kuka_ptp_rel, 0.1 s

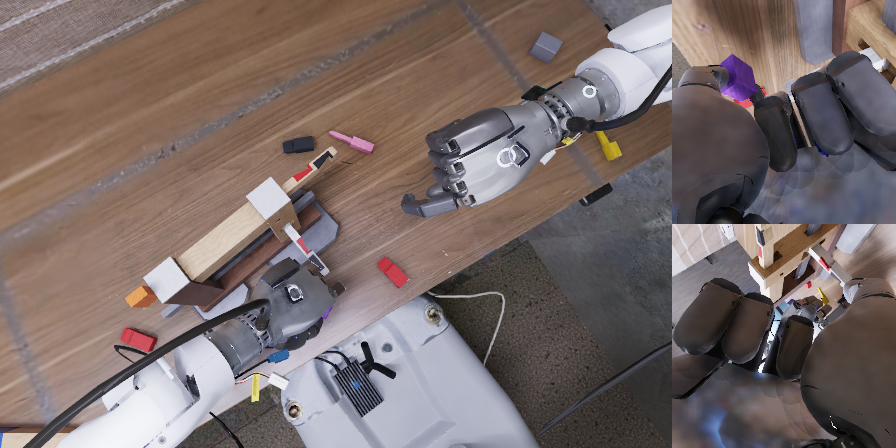R joints -21 -69 -34 -96 -87 57 -54, 458 -174 230, 23 48 -85, -14 -85 -52, 32, tips -23 -143 236, -19 -179 235, -4 -138 138, 19 -142 130, 32 -145 124. L joints 34 38 31 -99 44 -53 -39, 406 13 95, -7 -6 -100, 51 -86 2, 22, tips -46 151 227, -45 181 229, -18 138 131, 4 142 127, 22 145 123. Camera 386 2 768, 18 -11 -98, -54 -84 0

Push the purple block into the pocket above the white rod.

R: GRIP(34.8)
L: PTP_REL {A1 0.27, A2 0.60, A3 -1.10, A4 -5.41, A5 2.05, A6 1.51, A7 -1.35}
L: GRIP(0.0)
